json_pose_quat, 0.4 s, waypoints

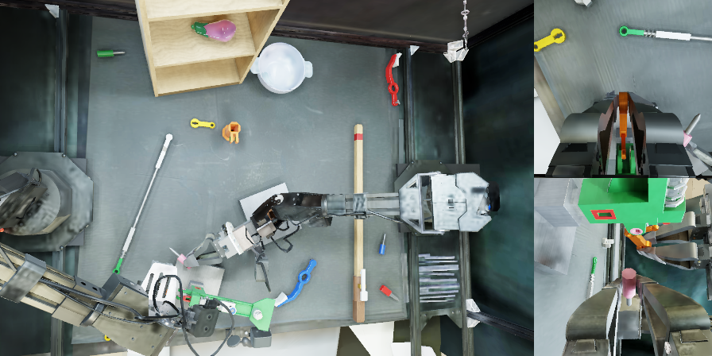R -124 167 97, -51 84 -19, -9 17 98, 12. L -175 251 109, 3 10 -99, 96 -26 1, 8. Camera -4 200 850, 6 -26 -96, -1 -97 26
{"right": {"position": [-0.124, 0.167, 0.097], "rotation": [0.178, 0.204, -0.744, -0.611], "gripper": 0.012}, "left": {"position": [-0.175, 0.251, 0.109], "rotation": [0.030, -0.793, -0.606, -0.045], "gripper": 0.008}}

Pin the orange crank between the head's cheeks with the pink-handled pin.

{"right": {"position": [-0.127, 0.169, 0.111], "rotation": [0.182, 0.206, -0.734, -0.621], "gripper": 0.001}, "left": {"position": [-0.173, 0.247, 0.107], "rotation": [0.026, -0.796, -0.604, -0.043], "gripper": 0.000}}
